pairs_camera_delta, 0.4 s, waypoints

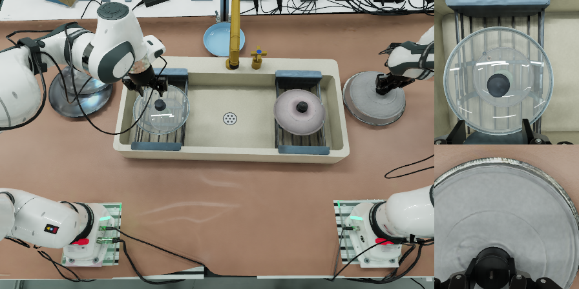R 685 -227 1061, 1 32 95, 100 3 -3, 37. L -229 -179 902, 1 33 95, 100 3 -3, 65. Camera 1035, -2 -32 -95

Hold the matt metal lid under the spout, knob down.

R: position x=-15 y=-31 z=-109 rotation rx=-0.2 ry=-0.4 rz=+0.0 grip=-37 | L: position x=+0 y=+0 z=+0 rotation rx=+0.0 ry=-0.1 rz=+0.0 grip=-1
